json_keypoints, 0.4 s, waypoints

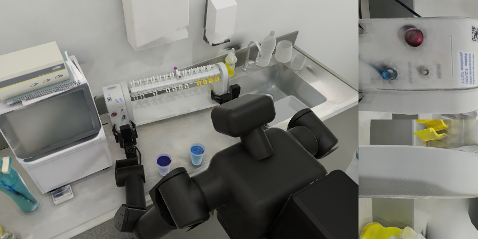R 634 -353 87, 99 -15 -4, -15 -99 0, 94. L 647 200 76, 98 -17 -4, -17 -99 0, 67. Camera -293 402 1100, 60 -33 -73, -48 -88 0
{"right": {"points": [515.5, -334.8, 91.9, 642.7, -296.8, 86.9, 625.4, -409.2, 86.8]}, "left": {"points": [529.1, 219.9, 81.2, 640.0, 157.0, 76.0, 654.6, 242.7, 76.0]}}

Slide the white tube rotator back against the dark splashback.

{"right": {"points": [535.3, -339.3, 102.4, 661.5, -299.1, 96.6, 646.7, -410.9, 96.2]}, "left": {"points": [529.2, 220.1, 81.2, 640.1, 157.7, 76.0, 654.6, 242.4, 76.0]}}
